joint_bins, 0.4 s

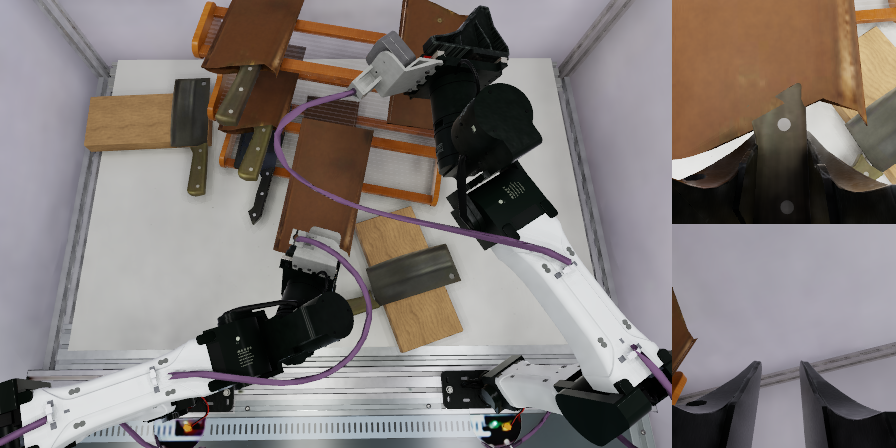R joints 31 89 91 6 28 -77, 455 -162 466, 99 5 12, -10 -31 95, 30. L joints -71 73 59 -26 -48 -31, 217 32 205, 86 -24 -44, -27 -96 -1, 29. Camera 56 15 885, 31 -2 -95, -1 -100 1

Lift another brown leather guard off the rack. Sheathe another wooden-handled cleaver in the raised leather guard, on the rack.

128 128 128 128 128 128 80 128 128 128 128 128 128 0
